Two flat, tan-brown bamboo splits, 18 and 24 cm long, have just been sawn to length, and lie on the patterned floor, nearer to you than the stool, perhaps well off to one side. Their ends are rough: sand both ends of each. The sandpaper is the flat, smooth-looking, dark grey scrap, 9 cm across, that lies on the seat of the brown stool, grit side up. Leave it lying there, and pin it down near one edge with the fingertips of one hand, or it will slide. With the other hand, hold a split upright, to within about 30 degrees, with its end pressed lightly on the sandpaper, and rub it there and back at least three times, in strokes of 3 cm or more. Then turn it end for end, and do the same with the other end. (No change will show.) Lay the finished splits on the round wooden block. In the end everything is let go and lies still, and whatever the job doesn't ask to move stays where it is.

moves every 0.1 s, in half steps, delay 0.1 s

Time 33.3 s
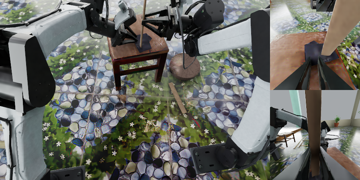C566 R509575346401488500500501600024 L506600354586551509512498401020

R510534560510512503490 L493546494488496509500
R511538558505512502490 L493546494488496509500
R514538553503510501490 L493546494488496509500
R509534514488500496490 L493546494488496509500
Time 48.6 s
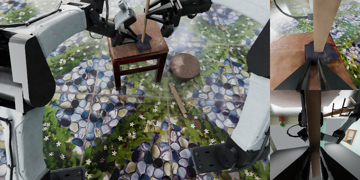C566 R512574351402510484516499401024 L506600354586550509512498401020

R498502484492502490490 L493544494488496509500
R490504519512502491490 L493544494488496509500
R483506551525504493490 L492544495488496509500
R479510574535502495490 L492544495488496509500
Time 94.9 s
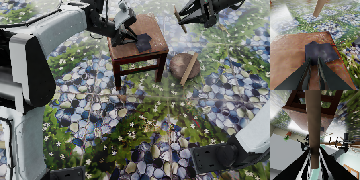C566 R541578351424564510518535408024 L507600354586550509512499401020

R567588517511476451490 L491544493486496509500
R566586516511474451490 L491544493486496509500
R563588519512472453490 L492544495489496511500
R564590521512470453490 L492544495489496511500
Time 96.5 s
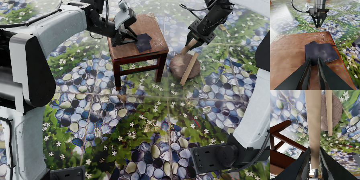C566 R564620357481598503574517435024 L507600354586550509512499401020

R519578516506478470490 L491544493486496509500
R517586517506478472490 L491544493486496509500
R517592517508478471490 L491544493487496511500
R519594516508480471490 L492544495489496511500
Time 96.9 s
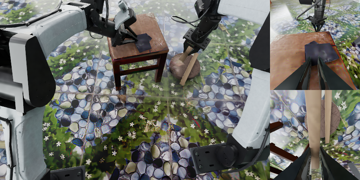C566 R566629358492600505581509442024 L507600354586550509512499401020

R515602518506484476490 L492544495489496511500
R511598517504488483490 L492544495489496511500
R509590518504492488490 L492544495489496511500
R508580514503494490490 L492544495489496511500
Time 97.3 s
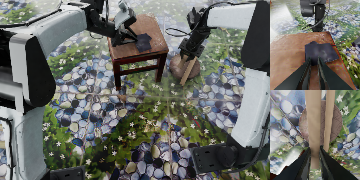C566 R567642359501600507585503448024 L507600354586550509512499401020

R504558511503496492490 L492544495489496511500
R503550507502496493490 L492544495489496511500
R500546506500496496490 L491544493486496509500
R501548504 L491544493486496509500
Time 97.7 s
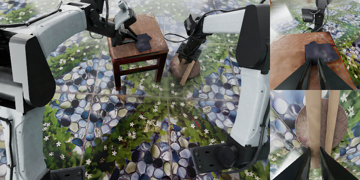C566 R567648360502600508586502449024 L507600354586550509512499401020

R502550499496496495490 L491544493487496511500
R500548496496498495490 L492544495489496511500
R500544496496498495490 L492544495489496511500
R500542496496498495490 L492544495489496511500
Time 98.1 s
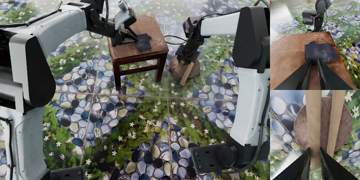C566 R567653360502600509586503449024 L507600354586550509512499401020

R500542496496498495490 L492544495489496511500
R502538495496498495490 L492544495489496511500
R502534495496498495490 L492544495489496511500
R503528492496498495490 L491544493489496511500
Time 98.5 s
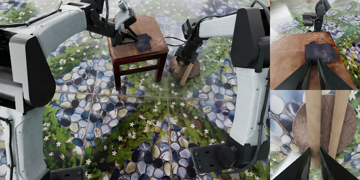C566 R567655361502600509586503449024 L507600354586550509512499401020

R503526492496498495490 L491544493487496511500
R503526492494498496490 L491544493486496509500
R502524493496498495490 L491544493486496509500
R502520495 L492544495489496511500
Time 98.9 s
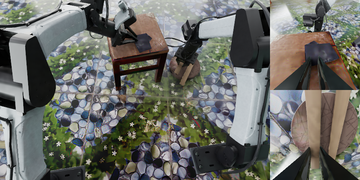C566 R567656360503600509586502449024 L507600354586550509512499401020

R501510502 L492544495489496511500
R500502504 L492544495489496511500
R500498506 L492544495489496511500
R500498506 L492544495489496511500
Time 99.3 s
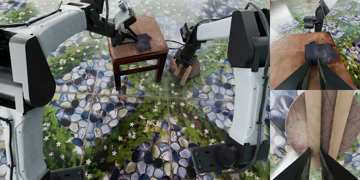C566 R567658359505600507587500450024 L507600354586550509512499401020

R500498504 L492544495489496511500
R500498504 L492544495489496511500
L491544493486496509500
L491544493487496511500
L491544493487496511500
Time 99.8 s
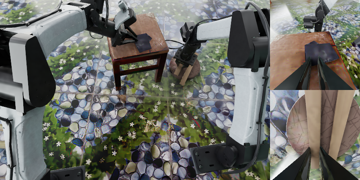C566 R567658360505600508587500450024 L507600354586550509512499401020

L492544495489496511500
L492544495489496511500
R500500500498500501519 L494530496491496505500
R500500500498500501519 L499518496493498503500
R500480500498500501516 L502504495496500500500
R500462496 L504488494499502496500
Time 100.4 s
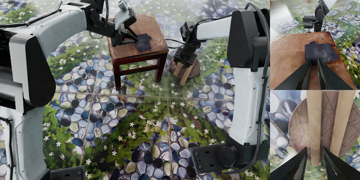C566 R567658361505599509587500450042 L507600354586550509512499401020

R500432494 L500464496
R499404496 L499440496
R498378501 L489404493497498499500
R497360508507500502500 L480370497
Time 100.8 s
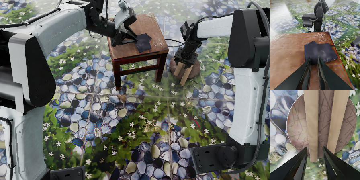C566 R568653359505600504587498450042 L506598353585552508512496401020

R497366508507500502528 L468362495505494496540
R497384499505500502528 L459366494506494493540
R498422490501500502514 L467400487504496494531
R499448485 L483408489509498495511
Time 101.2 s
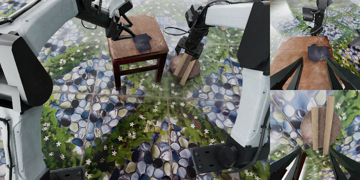C566 R567639361505600508587500450069 L502589354584553509515493401061

R499462492 L498410490514500492506
R497464497 L503410492516502492500
R496464501 L504408494518502491500
R497464503507500502500 L504410494518502491500
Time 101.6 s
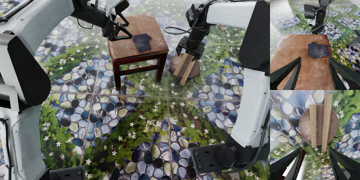C566 R568638359505600505587498450069 L500589354584554509517490402069

R496464506507500502500 L507416495518502491500
R497472503 L505432496514502492500
R498486501 L506460500509502495500
R499502496 L505488502
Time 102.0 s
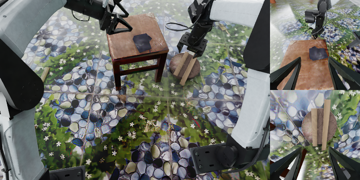C566 R567632360505599509587501450069 L500578353585551513516498401070

R498510494 L503508503
R499510496 L501514502
R499510496 L501514502
R499510496 L501514502
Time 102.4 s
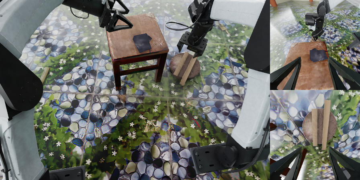C566 R567632360504599509587501451069 L500576353586550513516499401070

R501508497 L501514502
R501508497 L501514502
R501508497 L501514502
R501508497 L501514502
R501508497 L499514503
R501508497 L499514503
R501508497 L500510500
R501508497 L500504500
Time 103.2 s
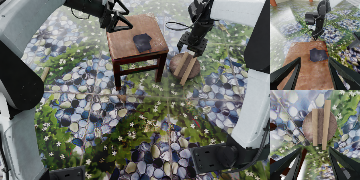C566 R567632360504599509587501451069 L500577353586550513516498401070

R501508497
R501508497
R501508497
R501506497
R499506498
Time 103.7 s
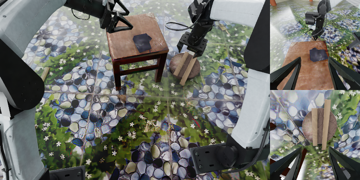C566 R567632360504600509587501451069 L500578353586550513516498401070

hold
hold
hold
hold
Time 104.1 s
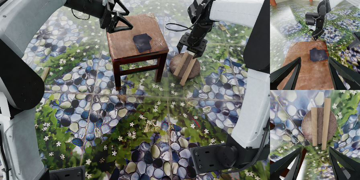C566 R567633360504600508587500451069 L500578353586550513516498401070

hold
hold
hold
hold
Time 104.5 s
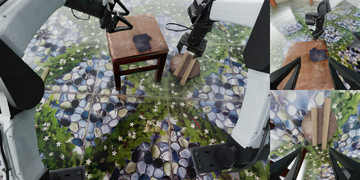C566 R567633360504600508587500451069 L500578353586550513516498401070

hold
hold
hold
hold
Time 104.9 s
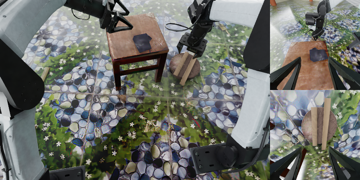C566 R567633360504600508587500451069 L500578353586550512516498401070

hold
hold
hold
hold
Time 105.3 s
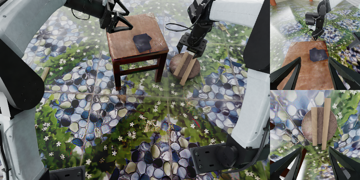C566 R567633360504600508587500451069 L500578353586550512516497401070

done
